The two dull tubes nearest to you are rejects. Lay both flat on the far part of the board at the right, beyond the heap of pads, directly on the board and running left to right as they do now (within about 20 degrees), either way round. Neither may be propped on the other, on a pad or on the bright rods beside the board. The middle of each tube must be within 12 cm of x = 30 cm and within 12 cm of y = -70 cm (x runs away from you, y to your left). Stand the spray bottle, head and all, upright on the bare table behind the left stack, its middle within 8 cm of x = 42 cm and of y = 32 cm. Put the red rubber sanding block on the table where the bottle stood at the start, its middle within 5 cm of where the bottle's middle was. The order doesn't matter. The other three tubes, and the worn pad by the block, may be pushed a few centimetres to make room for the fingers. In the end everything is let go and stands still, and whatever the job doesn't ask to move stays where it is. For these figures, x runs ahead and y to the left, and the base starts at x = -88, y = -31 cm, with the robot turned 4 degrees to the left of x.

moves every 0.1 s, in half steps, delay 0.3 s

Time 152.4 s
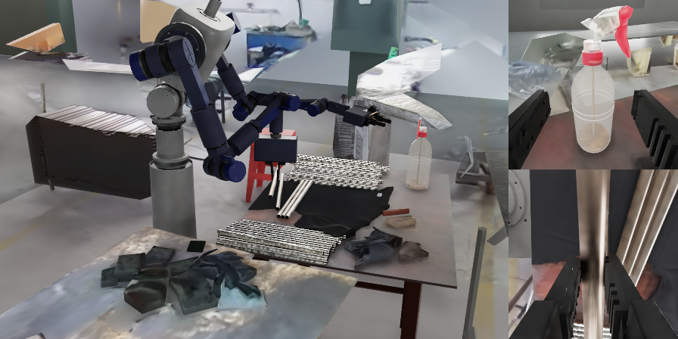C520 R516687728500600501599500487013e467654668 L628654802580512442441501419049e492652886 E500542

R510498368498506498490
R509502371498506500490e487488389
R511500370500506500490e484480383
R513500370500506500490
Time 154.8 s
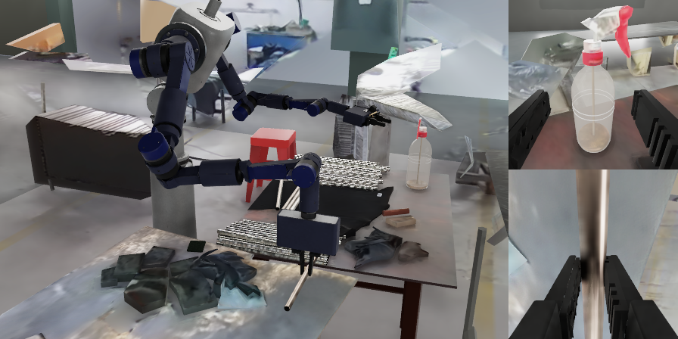C520 R529690564501600500594499465013e444623582 L628654802580512442441501419049e492652886 E500542

R495560493
R497538496
R500528498
R502522500
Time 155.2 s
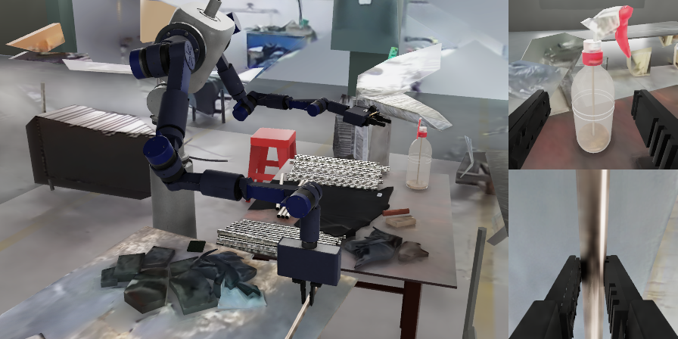C520 R528705557500600501593500464013e446625584 L628654802580512442441501419049e492652886 E500542

R500512500500500500514
R500504500500500500513
R500500500500500500507
hold
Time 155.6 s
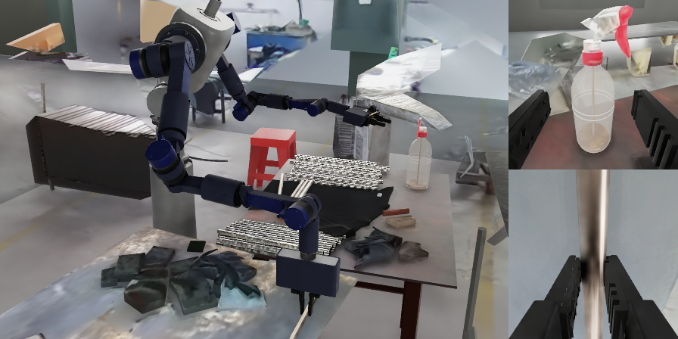C520 R528709557501600500593499464017e446627586 L628654802580512442441501419049e492652886 E500542

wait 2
R500478500
R500456500
R499428508
R501406516
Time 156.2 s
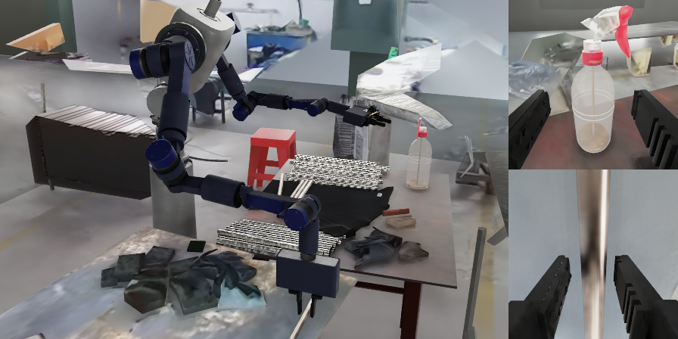C520 R528708558500600501593500464025e446626585 L628654802580512442441501419049e492652886 E500542

R499426557498498500500
R500452595500496500500
R499478616500492500500
R498498622500494500500
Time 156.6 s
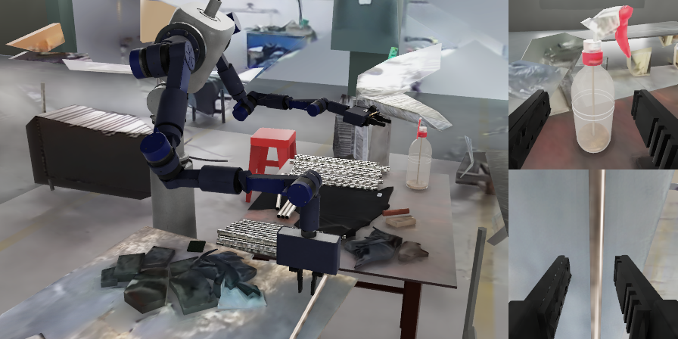C520 R529691563501600500593499463025e444623582 L628654802580512442441501419049e492652886 E500542

R500504622500494500500
R500504622500494500500
R501504624500494500500
R501502624500494500500
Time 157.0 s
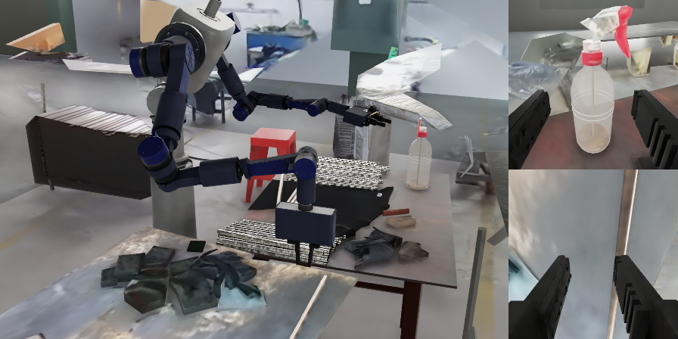C520 R528689589501600500595499467025e443627585 L628654802580512442441501419049e492652886 E500542

R501502624502494500500
R501504626502494500500
R503502625500494500500
R503502623500494500500
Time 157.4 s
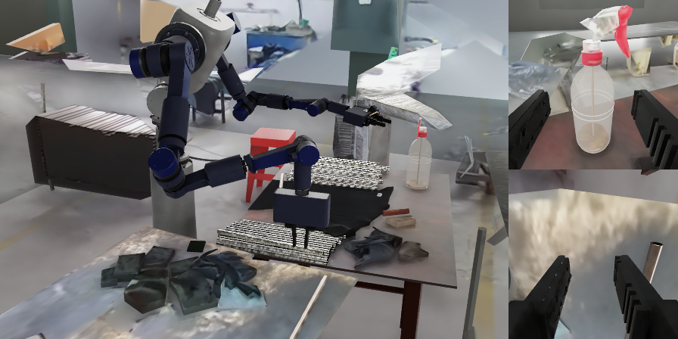C520 R528690616501600501596500471025e447635593 L628654802580512442441501419049e492652886 E500542

R501502626500494500500
R501502626500494500500
R503502625502494498500
R503502625502494498500
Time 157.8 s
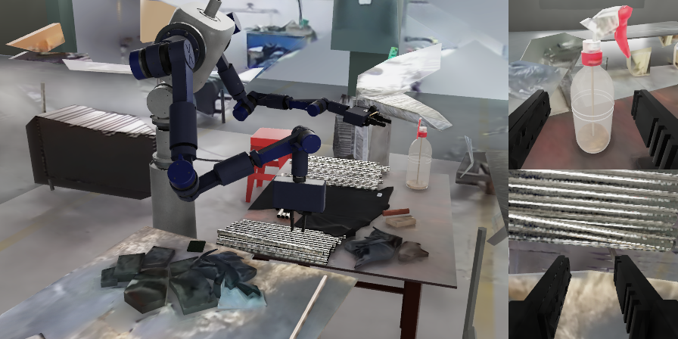C520 R528690642500600500597500475025e454643606 L628654802580512442441501419049e492652886 E500542

R501502628500494500500
R501502628500494500500
R501500626500494500500
R499500628500494500500
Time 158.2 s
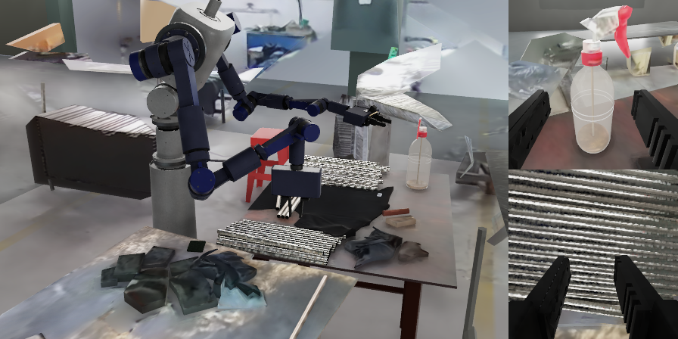C520 R528691669501600500598499479025e462649622 L628654801580512442441501419049e492652886 E500542

R502500630502494500500
R502502630
R501502626500494500500
R501500626500492500500e533488588
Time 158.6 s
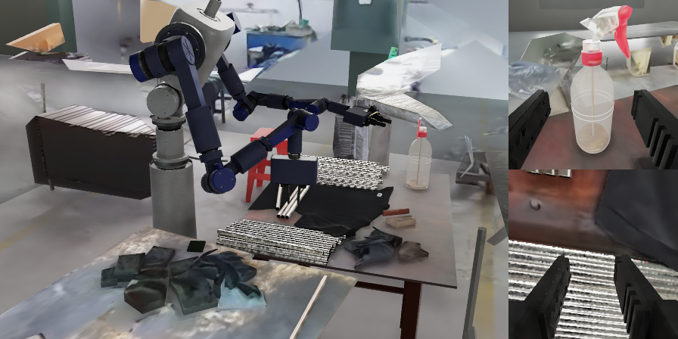C520 R528692696500600501599500483025e470651641 L628654801580512442441501419049e492652886 E500542

R501500626
R501500624500496500500
R498504618500494500500
R495508614
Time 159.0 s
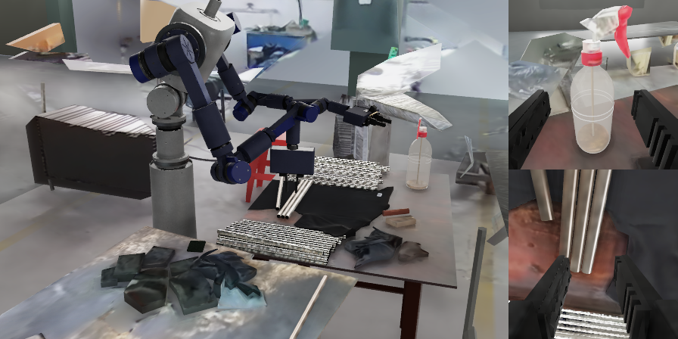C520 R528692722500600501599500486025e475650661 L628654801580512442441501419049e492652886 E500542

R489518601502496498500
R485524590
R479534577
R476540563
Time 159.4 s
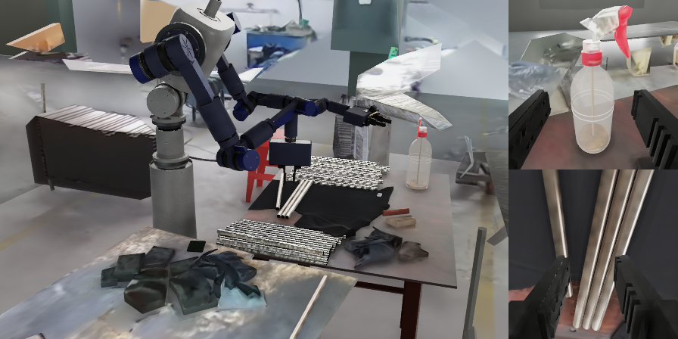C520 R527695747501600501599499490025e478646678 L628654802580512442441501419049e492652886 E500542

R480530548
R486522537
R493512517
R497502507
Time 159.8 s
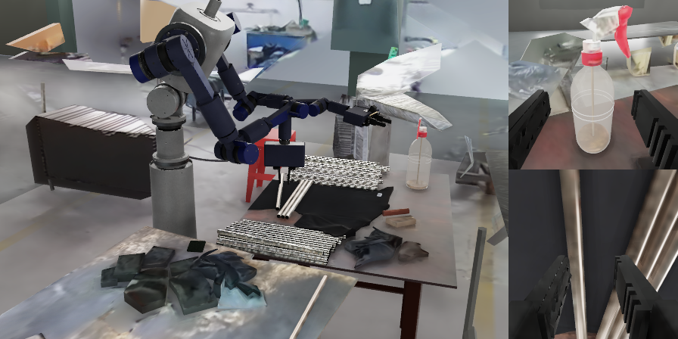C520 R523702760501600501600499490025e476645688 L628654802580512442441501419049e492652886 E500542

hold
hold
R496514501
R490528500
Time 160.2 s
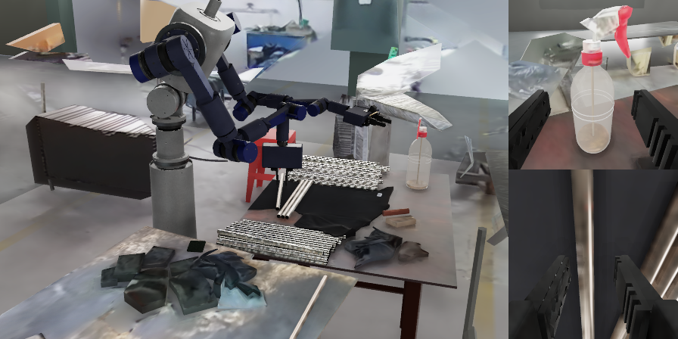C520 R522704762501600501600499490025e475644690 L628654802580512442441501419049e492652886 E500542

R492530499
R496528501
R498522500
R498518500
R500510500500500502475
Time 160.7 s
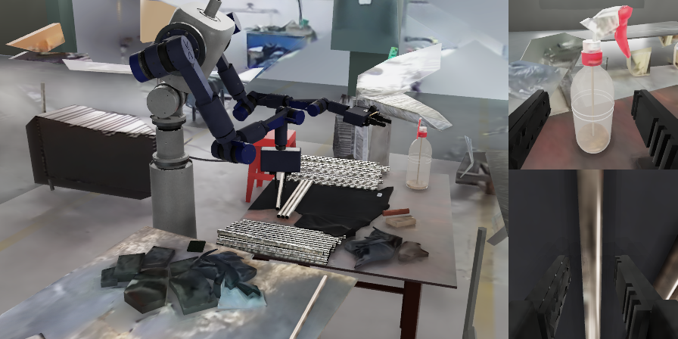C520 R521709763501600501599499490025e473645690 L628654802580512442441501419049e492652886 E500542

R500504500500500502475
R500500500500500500487
R500500500500498500488
R500500500500498500488
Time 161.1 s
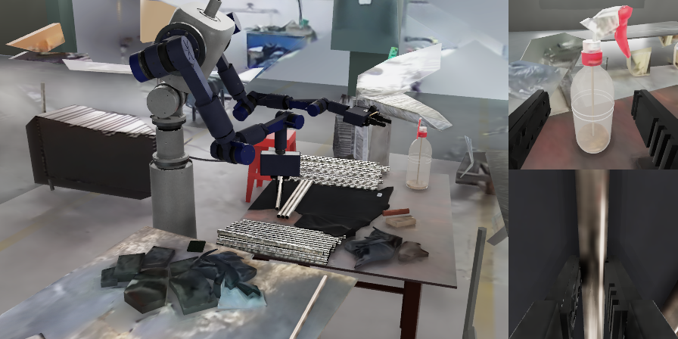C520 R520712763500600501600500490013e473645690 L628654802580512442441501419049e492652886 E500542

R500478498
R500458498
R499440496
R501424494
R501438496
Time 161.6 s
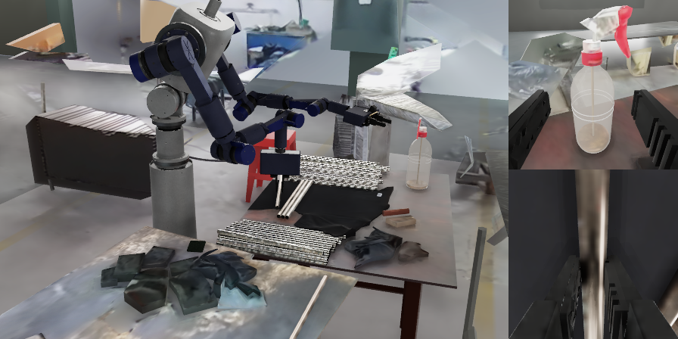C520 R520708762500600501600500491013e474645690 L628654802580512442441501419049e492652886 E500542

R499456496
R500478498
R502494500
hold
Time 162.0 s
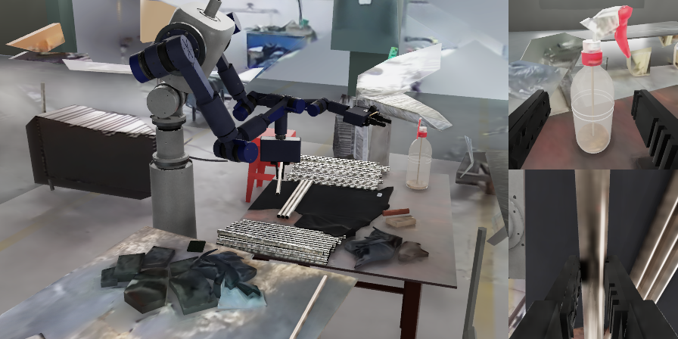C520 R520696761500600501600500491013e475644690 L628654802580512442441501419049e492652886 E500542

hold
R499494480
R499490458
R499486425
R500480403
